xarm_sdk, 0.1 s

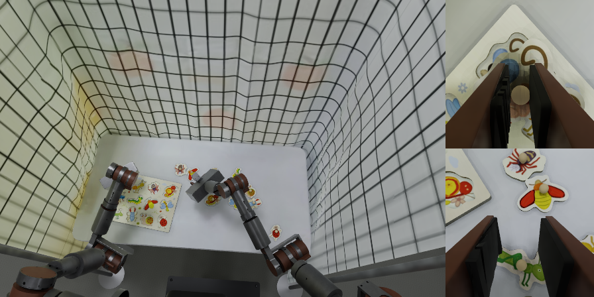R 495 95 76, 38 43 -82, 75 -66 0, 26. L 498 417 55, 24 17 -96, 60 -80 1, 12. Camera 49 -38 1311, 45 2 -89, 6 -100 1
right.set_servo_cartesian([495.5, 95.5, 76.3, 180.0, -35.3, 48.7])
right.set_gripper_position(306)
left.set_servo_cartesian([498.4, 416.7, 55.0, 179.3, -17.2, 37.3])
left.set_gripper_position(140)

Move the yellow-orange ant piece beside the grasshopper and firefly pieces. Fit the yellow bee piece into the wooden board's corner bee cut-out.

right.set_servo_cartesian([449.3, 136.1, 80.0, 180.1, -40.4, 54.7])
right.set_gripper_position(264)
left.set_servo_cartesian([502.3, 430.7, 41.4, 179.8, -17.1, 40.8])
left.set_gripper_position(0)
